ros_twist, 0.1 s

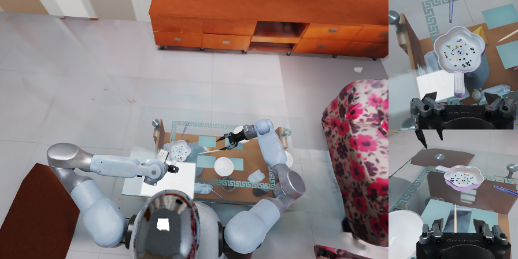R 485 -187 93, -20 76 -61, 97 26 0, 58. L 327 99 123, 33 -9 -94, -28 -96 -1, 90. Camera 46 -43 1226, 43 1 -90, 8 -100 2

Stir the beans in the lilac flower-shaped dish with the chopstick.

right_twist: {linear: {x: 0.020, y: 0.012, z: 0.028}, angular: {x: 0.07, y: -0.02, z: -0.06}}
right_gripper: {position: 0.070}
left_twist: {linear: {x: 0.000, y: 0.000, z: 0.000}, angular: {x: 0.00, y: 0.00, z: 0.00}}
left_gripper: {position: 0.090}
